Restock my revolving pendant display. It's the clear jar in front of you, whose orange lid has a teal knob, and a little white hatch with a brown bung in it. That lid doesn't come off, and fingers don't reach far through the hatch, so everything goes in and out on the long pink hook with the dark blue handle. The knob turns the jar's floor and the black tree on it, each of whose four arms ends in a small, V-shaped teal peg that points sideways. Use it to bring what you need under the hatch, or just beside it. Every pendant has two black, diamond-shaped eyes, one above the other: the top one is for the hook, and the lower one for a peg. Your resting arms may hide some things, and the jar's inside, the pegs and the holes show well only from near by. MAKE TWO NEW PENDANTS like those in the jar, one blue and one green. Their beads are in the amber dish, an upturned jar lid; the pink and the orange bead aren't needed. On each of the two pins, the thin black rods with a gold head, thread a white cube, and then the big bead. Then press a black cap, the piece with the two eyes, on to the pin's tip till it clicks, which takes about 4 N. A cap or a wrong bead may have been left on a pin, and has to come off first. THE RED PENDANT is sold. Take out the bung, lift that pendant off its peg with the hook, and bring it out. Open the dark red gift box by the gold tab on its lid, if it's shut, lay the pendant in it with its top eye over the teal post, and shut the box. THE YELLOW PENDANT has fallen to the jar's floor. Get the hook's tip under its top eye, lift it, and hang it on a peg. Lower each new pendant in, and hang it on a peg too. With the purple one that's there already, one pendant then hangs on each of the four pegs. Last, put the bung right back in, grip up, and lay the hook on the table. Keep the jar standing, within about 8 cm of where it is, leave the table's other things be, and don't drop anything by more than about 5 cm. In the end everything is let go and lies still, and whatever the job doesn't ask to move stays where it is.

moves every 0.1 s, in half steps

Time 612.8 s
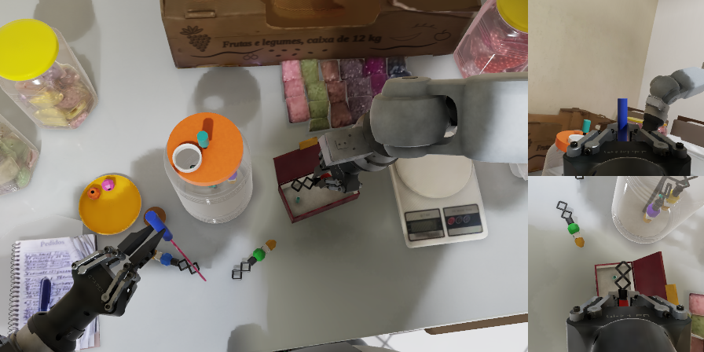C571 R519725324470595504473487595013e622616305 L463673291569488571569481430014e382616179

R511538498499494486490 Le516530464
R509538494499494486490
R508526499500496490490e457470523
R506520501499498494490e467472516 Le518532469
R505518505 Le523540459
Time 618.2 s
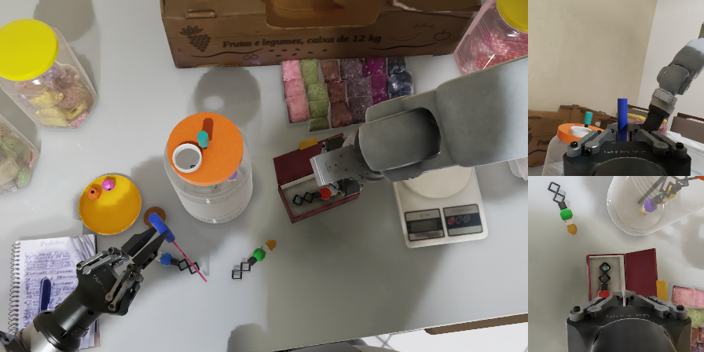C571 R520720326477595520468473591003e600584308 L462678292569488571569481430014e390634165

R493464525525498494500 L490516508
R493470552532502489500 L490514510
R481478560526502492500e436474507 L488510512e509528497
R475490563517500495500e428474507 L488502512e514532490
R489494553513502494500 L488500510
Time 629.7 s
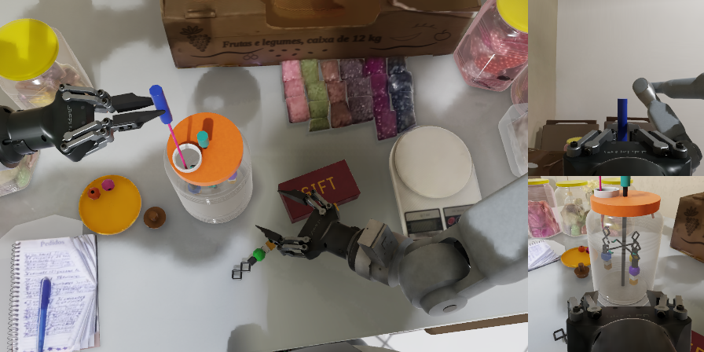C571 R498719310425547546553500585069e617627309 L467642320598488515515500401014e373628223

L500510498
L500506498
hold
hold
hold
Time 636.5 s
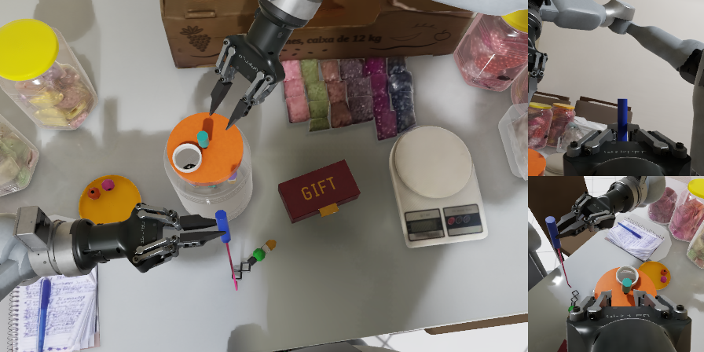C571 R480676330454576454428498569031e582588315 L484673291599487510507481402014e373632217

R488506500500490498500
R486508500500488498500e473522514
R487508502500488498500e475524514
R486506501500490500500
R486506501500490498500
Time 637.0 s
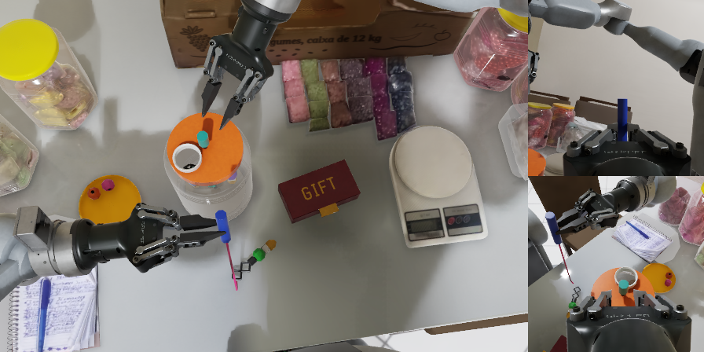C571 R477678330460576449421500562031e576592318 L484673291599487510507481402014e373632217

R492506501500492498500
R494504499
hold
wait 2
R494516491 L500508500
R487528481 L502516500
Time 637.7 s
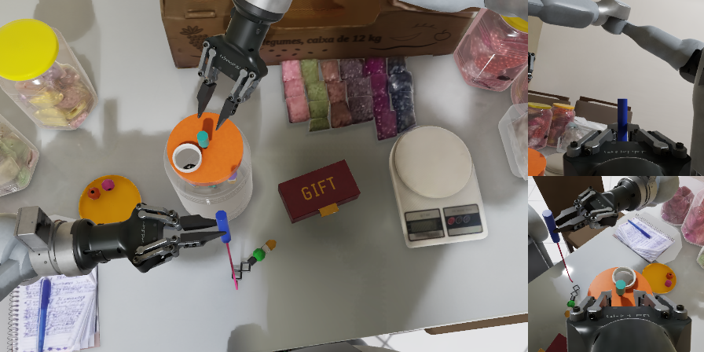C571 R475680330461577449420499560031e573593318 L484674291599487510507481402014e373632217

R486536473 L502528500
R488538474 L502536502
R495526483498500498479e503522507 L499530508
R499510492498500498479e507520505 L498520512
R499502496498500502486 L497510516
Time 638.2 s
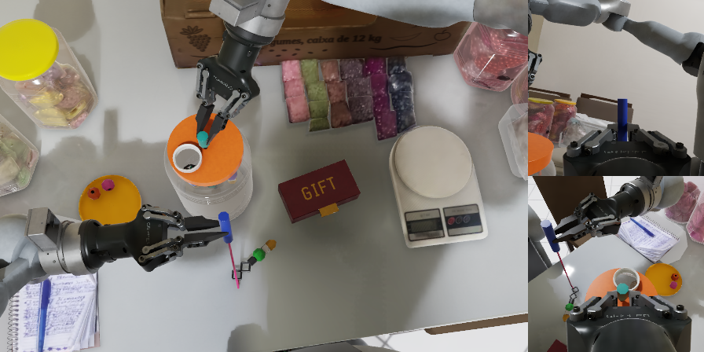C571 R473685326462577449420500560016e573597320 L485680292599487510507481402014e373635221

R500506498500500502494 L497504516
R500506498500508500494 L498496514
R500506498500516500494 L498488512
R502506498500526500490 L499480506
R504506499500534498490 L500476502
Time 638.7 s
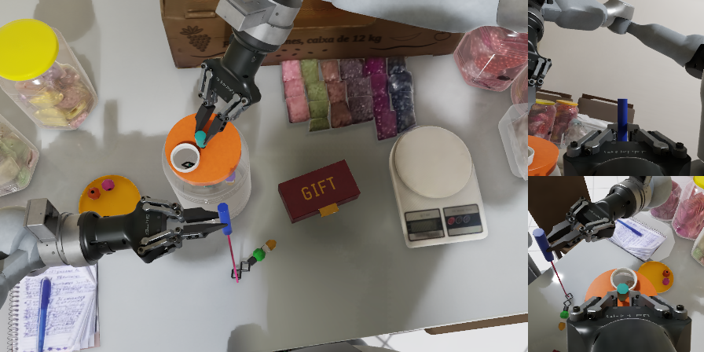C571 R472685327454576455430499571016e579596319 L484678295599487510507481402014e373635221

R507506497500536498504e565506491 L502466480510500502490
R507506495500534498500e567512489 L507458461520500503490
R505504495498534500490 L512452445526500503490
R505506493498536500490 L515450440528500501490
R505506493500520500504 L509470463516500501490
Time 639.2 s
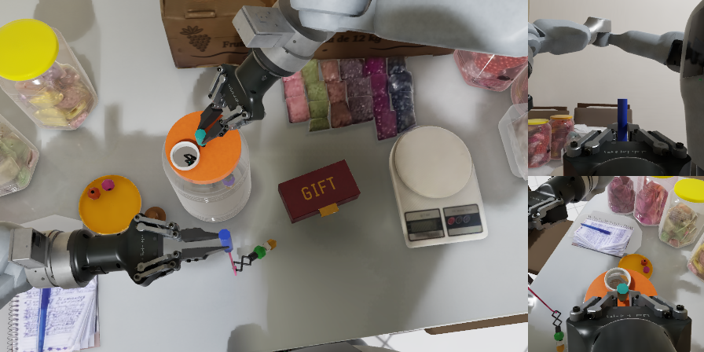C571 R472685328442576472456500590016e594596316 L486669284599488508508500400014e373628212

R506506491500520498500 L504488487
R505506495500530498490
R505506493500534498490
R505506493500536498504
R505504493500536498500e533508488
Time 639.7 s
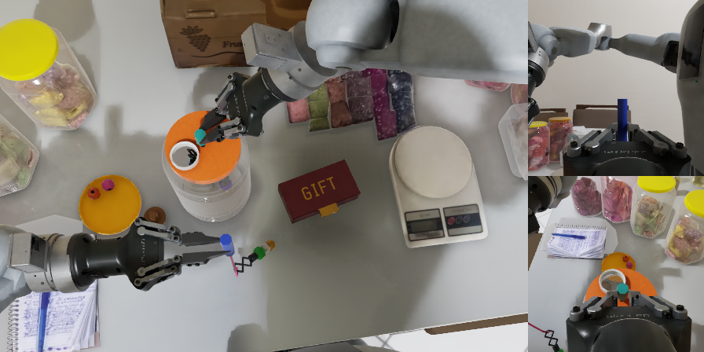C571 R472685328436576491485500599016e601596313 L486668283599488507508500400014e373627211

R508504491500534498490
R506506491498534500490
R505506493498534500504
R504506491500534498500e495474493
R504506491500534498490e485464495
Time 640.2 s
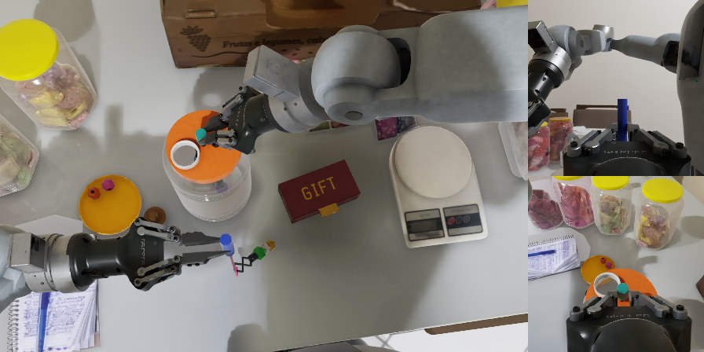C571 R473685329436576512519500598016e605596311 L486668283599488508508500400014e373627211

R506506491500534498490
R505506493500534498504
R504506491500534498500
R502506490500534498490e466490510
R502504490500534498490e459492513
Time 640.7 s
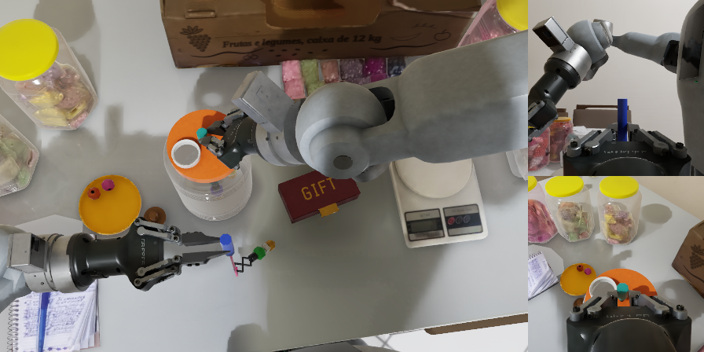C571 R473685329444576533552500586016e599593313 L486668283599488508508500400014e373627211

R502504490500534498504
R502506490498526498500
R500506490498518498490
R499504492500508500515
R500504490500500500515
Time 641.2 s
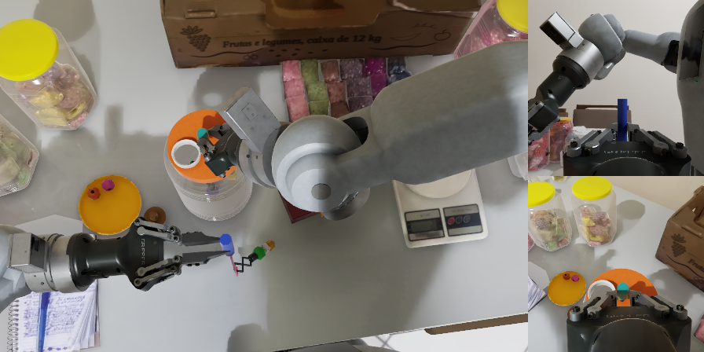C571 R474686329452576543567500575022e592593315 L486668283599488508508500400014e373627211

R501506492498498500512
R503504496
R502504498
R502504498
hold
R512486490 L510486512
R522470481 L520472524
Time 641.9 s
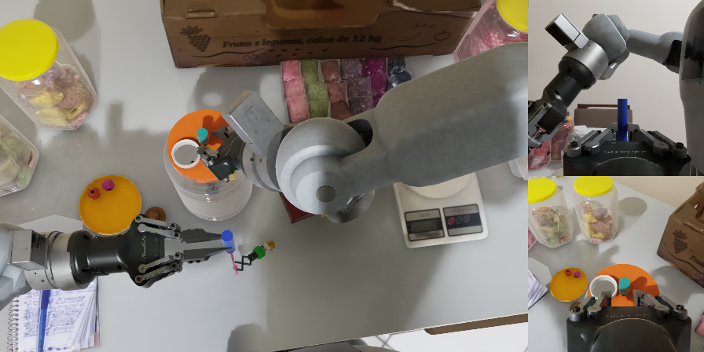C571 R475685327452577542566500575030e595593314 L487666285599489508508500400014e373627211

R536468492497492504540 L528458523
R550478503494486509540e613528461 L531456518
R563500523490484512529e632554452 L529454517e501516506
R563516525485480514510 L529456519e500520510
R554520530488488508500 L522468516
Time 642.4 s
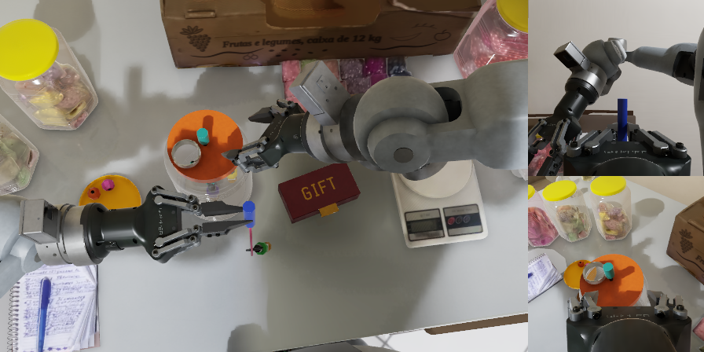C571 R487683329440575528552511584069e619600303 L494656291599489508508500400014e373630213

R548528525494492511500 L518458515
R550540515497486516500 L519444520
R539534509495494507500 L514458511
R525536498501502506500e522516481 L506456503
R517542485508500512500e526528478 L501440508
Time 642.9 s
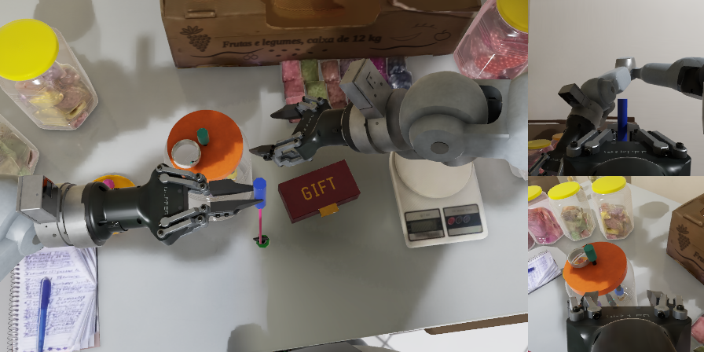C571 R496691331431568524545514588069e631609296 L496644294599488508508500400014e373630215

R518542477501500506500 L501452506
R510542469505502507500 L494454499
R504548466514504511500 L486440498
R508554457507504507500 L488444500
R504550456507506505500 L486448498
